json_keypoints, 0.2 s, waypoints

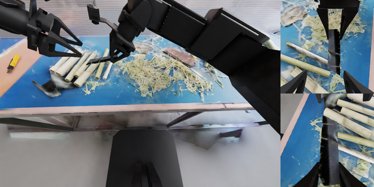R 497 135 109, -18 64 -75, 96 28 0, 31. L 487 239 153, 23 -65 -72, -95 -30 -4, 62. Base. Camera 219 26 305, 50 0 -86, 0 -100 -1
{"right": {"points": [519.5, 58.4, 199.3, 472.7, 127.6, 109.4, 522.0, 142.1, 109.6]}, "left": {"points": [458.7, 317.1, 240.1, 447.5, 226.9, 151.6, 526.0, 251.5, 154.9]}, "base": [0.0, 0.0, 0.000]}

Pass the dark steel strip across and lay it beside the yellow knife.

{"right": {"points": [525.9, 70.7, 202.8, 493.0, 144.1, 113.2, 512.1, 150.0, 113.3]}, "left": {"points": [460.8, 311.0, 232.2, 447.6, 220.2, 144.3, 527.1, 245.2, 146.0]}}
